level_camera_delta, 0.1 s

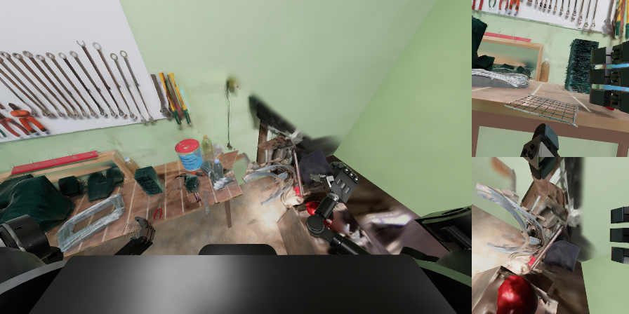R 482 602 484, -20 77 61, -98 -10 -20, 114, tips -112 -40 144, -161 -173 131, -136 -196 131, -109 -214 122. L -579 829 256, -71 18 68, 41 -68 61, 79, tips -112 54 138, -132 141 136, -108 163 138, -83 181 130. Base. Camera 837, -1 68 73, 100 1 0

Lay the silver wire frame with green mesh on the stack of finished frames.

R500500500m500500500r501501500 L498501503501498501470t500507496i519477497m519475497r517476497 B500500500
